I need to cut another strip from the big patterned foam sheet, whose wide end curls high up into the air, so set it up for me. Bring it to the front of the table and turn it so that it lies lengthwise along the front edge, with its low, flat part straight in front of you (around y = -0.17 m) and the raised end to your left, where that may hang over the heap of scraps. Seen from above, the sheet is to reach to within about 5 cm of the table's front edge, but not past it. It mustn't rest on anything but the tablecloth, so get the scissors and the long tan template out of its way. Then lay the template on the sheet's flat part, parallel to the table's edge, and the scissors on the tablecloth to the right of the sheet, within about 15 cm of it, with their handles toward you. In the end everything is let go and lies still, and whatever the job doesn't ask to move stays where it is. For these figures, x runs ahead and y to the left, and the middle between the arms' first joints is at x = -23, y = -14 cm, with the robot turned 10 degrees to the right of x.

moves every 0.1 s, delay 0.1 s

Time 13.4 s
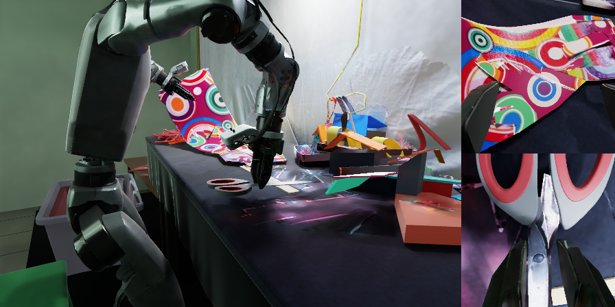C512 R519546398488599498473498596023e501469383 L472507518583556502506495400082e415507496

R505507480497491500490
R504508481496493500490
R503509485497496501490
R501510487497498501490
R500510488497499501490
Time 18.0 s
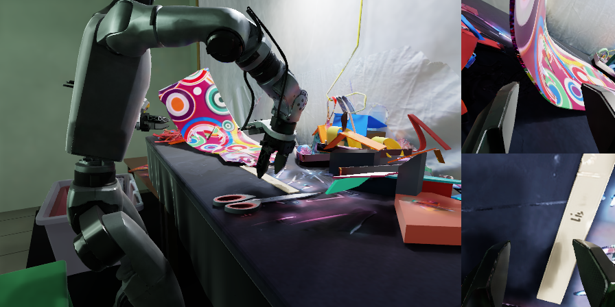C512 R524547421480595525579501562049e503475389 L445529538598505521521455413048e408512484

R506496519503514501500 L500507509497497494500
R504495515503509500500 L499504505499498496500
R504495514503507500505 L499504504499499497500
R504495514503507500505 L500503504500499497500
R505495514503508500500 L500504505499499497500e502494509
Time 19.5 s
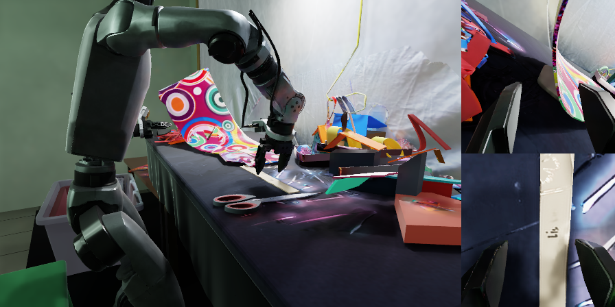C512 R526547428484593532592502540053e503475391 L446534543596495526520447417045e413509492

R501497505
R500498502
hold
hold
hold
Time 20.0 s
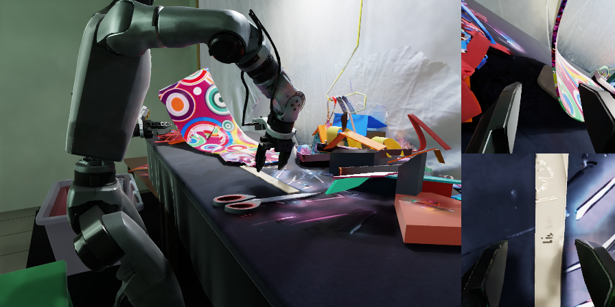C512 R526546429484593533592501540053e503475391 L446533543596495526520448417045e413509492

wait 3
R501501502
R500502505
R501504506
R500505506499501499500
R500504505
R499505504
R498505506
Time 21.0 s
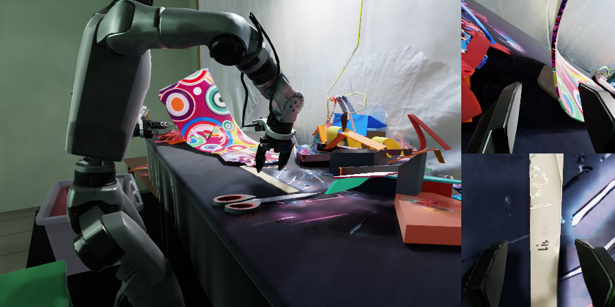C512 R527547432485593533592501539053e503476393 L446533543596495526520448417045e413509492

R499505507
R500505506
R500505504
R499506503
R499507503
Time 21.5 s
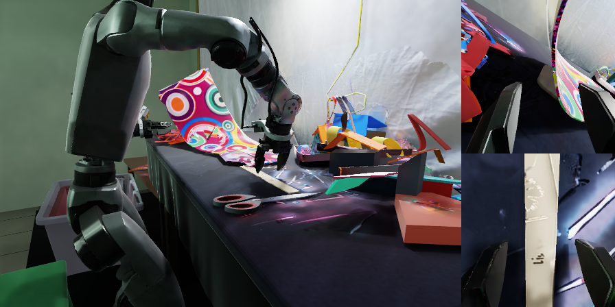C512 R527548435486593533592500540053e503477396 L446533543596495526520448417045e413509492

R498508504
R499507503500501500500
R499508502
R499509501
R499508501
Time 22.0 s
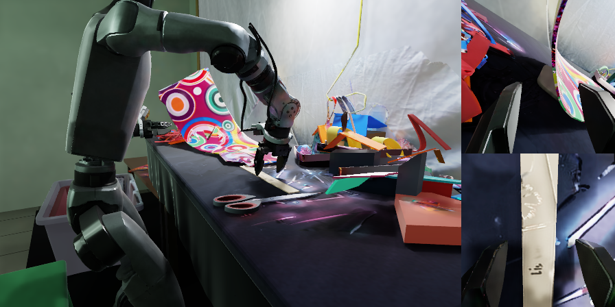C512 R526551436486593533592500539053e503479397 L446533543596495526520448417045e413509492

R499508500
R499509499
R499507499
R499507499
R498510498
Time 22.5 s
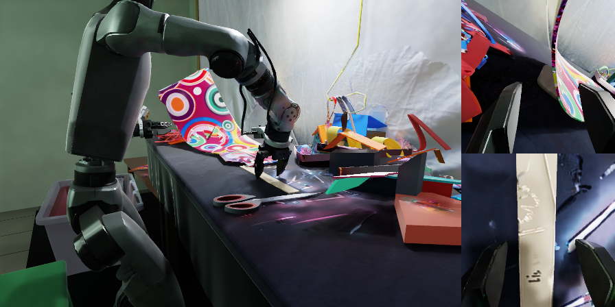C512 R527552437486593534592500539053e503481398 L446533543596495526520448417045e413509492

R500500500500500500500
R500500500
R496502499
R499502500
R499501499500499500460
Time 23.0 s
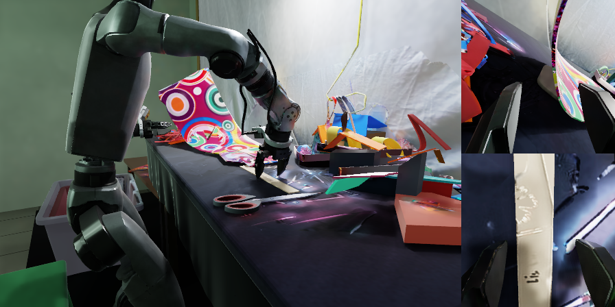C512 R527552437486593535592499538054e503481398 L446533543596495526520448417045e413509492

R499501499500500500460
R499501500500499501460
R499502499499499501473
R500501499500500500473
R499502499500500500473
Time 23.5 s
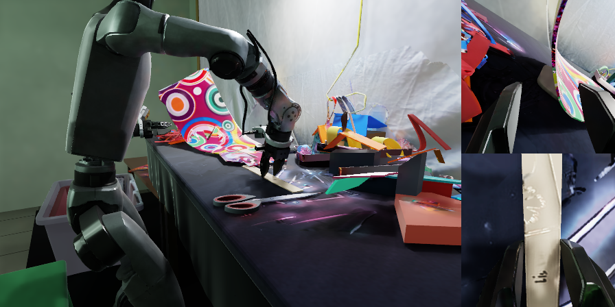C512 R527552438487593535592499539028e503481398 L446533543596495526520448417045e413509492

R493501496
R489500493
R482500492
R481499493
R483490496
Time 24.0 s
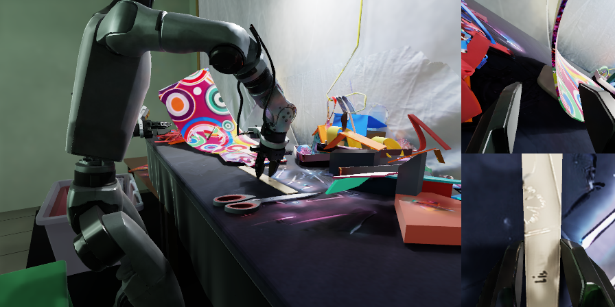C512 R523552435486593535592500538028e503478395 L446533543596495526520448417045e413509492

R485482499
R487473502
R486468504
R490478504
R493491503
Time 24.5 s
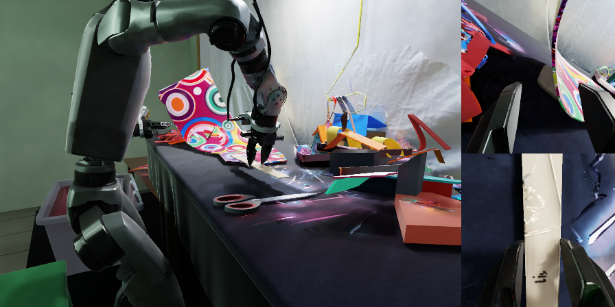C512 R518541434487593534592499539028e503470389 L446533543596495526520448417045e413509492

R497499502
R499498502
R500498502
R501498502
R501498502
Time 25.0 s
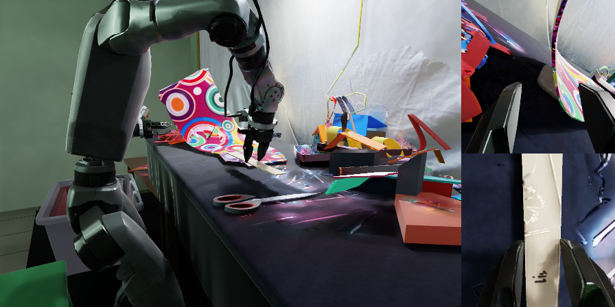C512 R517541434486593534592500539028e503468389 L446533543596495526520448417045e413509492

R501498502
hold
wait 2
L510497502495503499495
L519494504492506499495
L517495503492505499500
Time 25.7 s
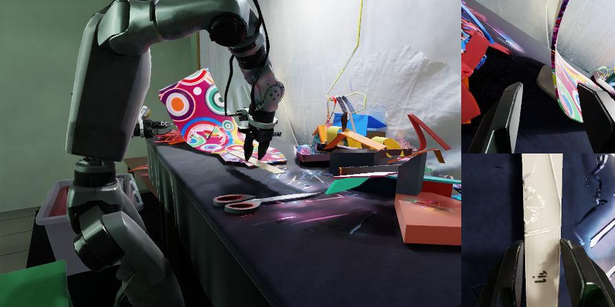C512 R517541435486593534592500539028e503468389 L448533543597495525518446418042e413509493

L515498502494505500495
L515499502495504500495
L513500501496503500500
L511502500497502500495
L511501501e508496506
